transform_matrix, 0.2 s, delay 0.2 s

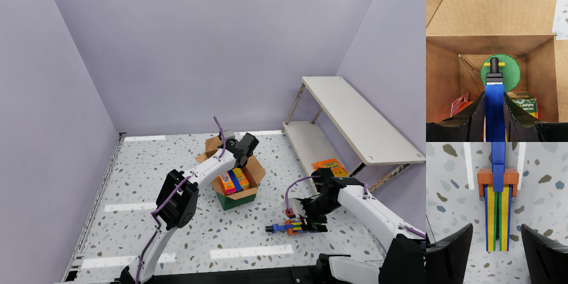R 173 -296 69, -1 33 -94, 100 1 0, 62. L 447 -19 107, 71 21 -67, 29 -96 1, 24. Camera -89 68 812, 68 -4 -73, -6 -100 0
right matrix: -0.010 1.000 -0.007 0.173 0.945 0.012 0.327 -0.296 0.327 -0.004 -0.945 0.069; gripper: 0.062
left matrix: 0.640 0.287 0.713 0.447 0.197 -0.958 0.210 -0.019 0.743 0.006 -0.669 0.107; gripper: 0.024

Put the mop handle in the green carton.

right matrix: -0.010 1.000 -0.007 0.173 0.946 0.012 0.325 -0.296 0.325 -0.004 -0.946 0.069
left matrix: 0.637 0.301 0.709 0.448 0.200 -0.954 0.226 -0.010 0.744 -0.002 -0.668 0.106; gripper: 0.000
